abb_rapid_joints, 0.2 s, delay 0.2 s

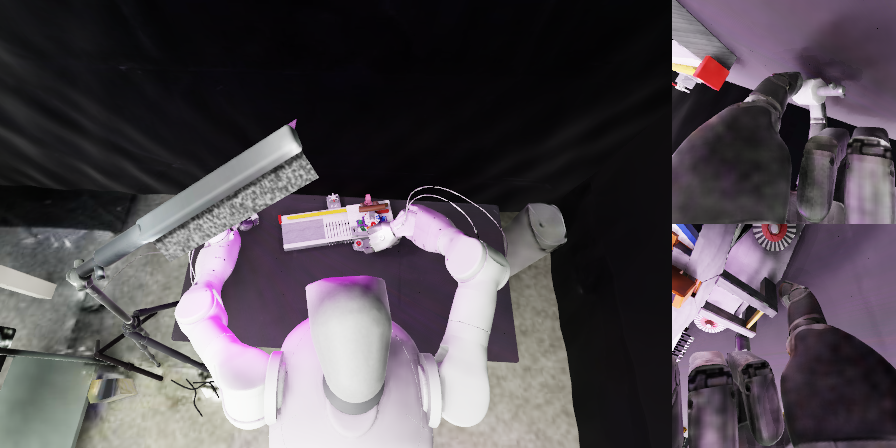R joints 106 -19 -59 65 -117 -46 36, 475 -109 49, 24 6 -97, 15 -99 -2, 57, tips -51 -63 200, -49 -132 201, -26 -79 97, -5 -80 91, 14 -85 82. L joints 58 -42 19 42 -84 -6 4, 601 358 19, 26 -44 -86, 87 49 1, 17, tips -40 89 190, -41 117 192, -22 83 95, -3 85 90, 15 90 78. Camera 7 29 1301, 40 1 -91, 1 -100 -1
T_ROB_R: MoveAbsJ [105.8,-18.7,-59.4,64.8,-116.8,-45.5,35.6], vmax, fine, tool0;
T_ROB_R: g_MoveTo 56.9;
T_ROB_R: Set_thumb [-50.9,-62.9,200.1];
T_ROB_R: Set_index [-49.0,-132.2,201.2];
T_ROB_R: Set_middle [-25.5,-78.7,97.0];
T_ROB_R: Set_ring [-4.5,-80.4,90.8];
T_ROB_R: Set_little [14.0,-84.7,81.8];
T_ROB_L: MoveAbsJ [58.4,-41.8,19.2,42.3,-84.4,-6.1,4.0], vmax, fine, tool0;
T_ROB_L: g_MoveTo 17.3;
T_ROB_L: Set_thumb [-39.9,88.9,190.4];
T_ROB_L: Set_index [-40.8,117.2,192.2];
T_ROB_L: Set_middle [-22.2,83.2,95.4];
T_ROB_L: Set_ring [-3.1,85.0,89.7];
T_ROB_L: Set_little [15.4,89.9,78.1];

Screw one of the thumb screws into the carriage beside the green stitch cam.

T_ROB_R: g_MoveTo 59.0;
T_ROB_R: Set_thumb [-50.8,-63.2,200.1];
T_ROB_R: Set_index [-48.8,-131.6,201.1];
T_ROB_L: MoveAbsJ [57.6,-49.6,23.2,61.7,-85.8,-2.2,-2.9], vmax, fine, tool0;
T_ROB_L: g_MoveTo 0.0;
T_ROB_L: Set_thumb [-40.0,88.6,190.5];
T_ROB_L: Set_index [-40.8,117.0,192.2];
T_ROB_L: Set_middle [-22.2,83.3,95.3];
